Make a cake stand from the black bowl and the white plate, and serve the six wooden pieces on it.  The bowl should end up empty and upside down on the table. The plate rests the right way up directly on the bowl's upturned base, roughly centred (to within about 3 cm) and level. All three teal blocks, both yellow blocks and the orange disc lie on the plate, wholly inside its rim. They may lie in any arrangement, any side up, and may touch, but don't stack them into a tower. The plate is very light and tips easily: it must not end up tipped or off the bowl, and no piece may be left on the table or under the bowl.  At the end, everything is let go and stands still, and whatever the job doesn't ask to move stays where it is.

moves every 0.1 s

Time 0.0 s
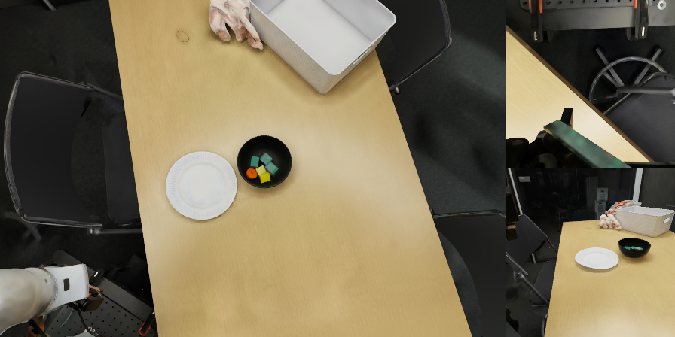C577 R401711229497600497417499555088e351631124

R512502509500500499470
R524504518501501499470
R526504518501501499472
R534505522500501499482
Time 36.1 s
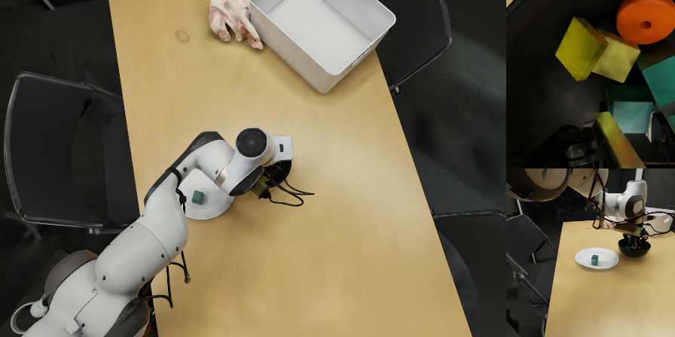C577 R514764321514598516426500567033e426672224

R500485499499499500467
R500472499
R498451498498493501490
R495435496497487501490
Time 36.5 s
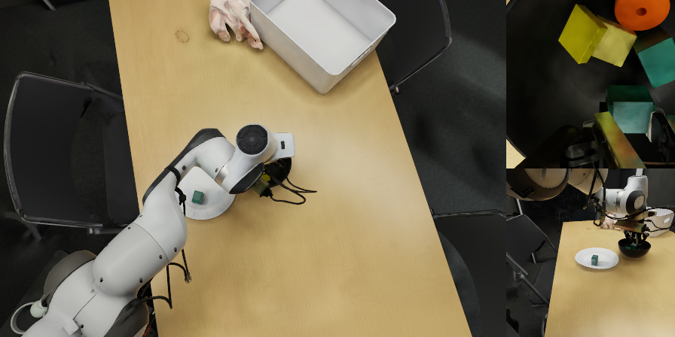C577 R515757322515598516425501566033e426671224

R481438493496482502490
R468449490496480502490
R461465488496481503490
R452483484496481503490
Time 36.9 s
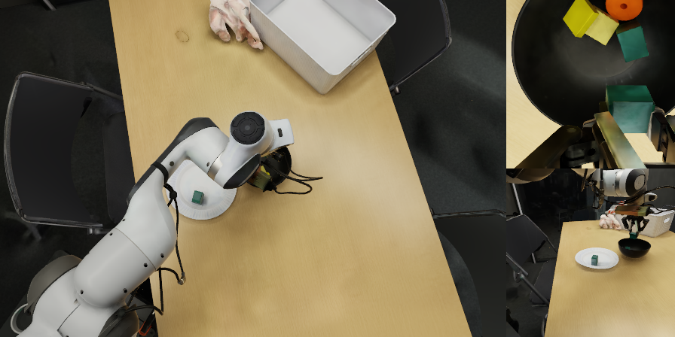C577 R510742322512598516416502554033e424663222

R445493481495482503490
R441497479495482503490
R439497480496482502490
R438496479497482501490
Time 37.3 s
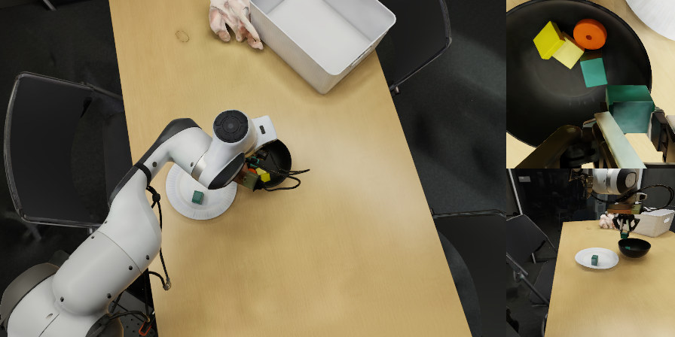C577 R497742321507599514409501542033e419654219

R439495478498483500490
R439495477498483500490
R439495476497483500490
R440495476497483500490
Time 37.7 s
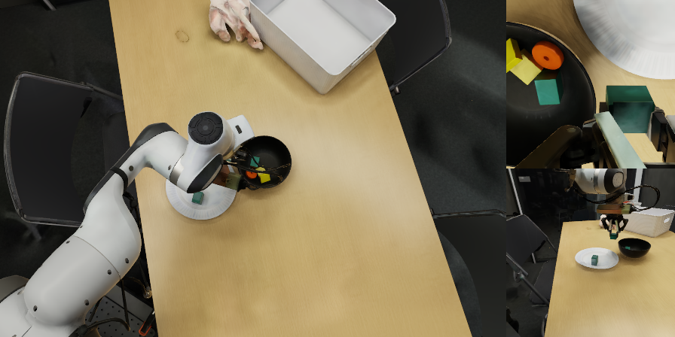C577 R482742318504599512404500529033e413645215

R440496477498482500490
R441497478498482500490
R443498478498482500490
R456512480498481500490
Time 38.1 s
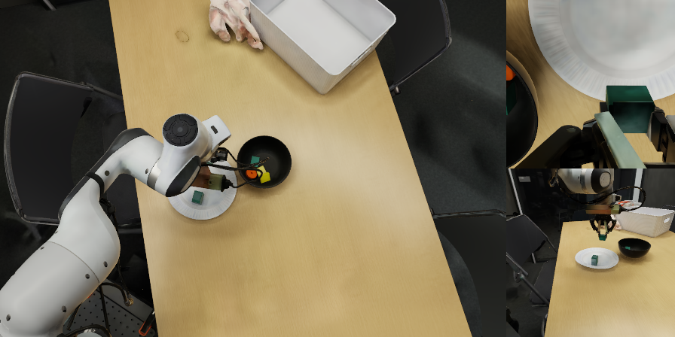C577 R467743315501600510401499515033e408639212

R468525483498481499490
R479531485499482499490
R487534489500487499490
R492531493500490500490
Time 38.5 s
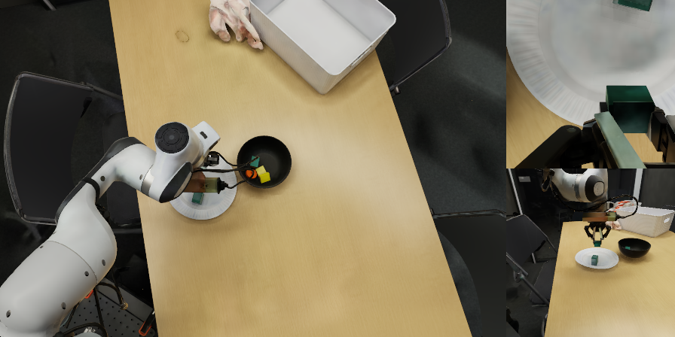C577 R461752312500600508400500503033e408638212

R495527496501493500490
R496520498501494499490
R497516499501495499490
R497513498501495499490
